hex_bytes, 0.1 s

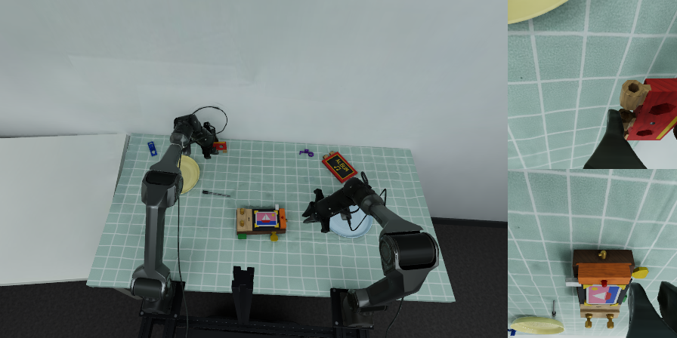R 204 922 381, -49 87 -4, 5 -1 -100, 15. L -129 959 698, 34 91 25, -6 -24 97, 48. Camera 1025, 2 85 53, 100 -3 0

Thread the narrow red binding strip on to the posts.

800800800800800800D767BD7E17F081081E8E7A24
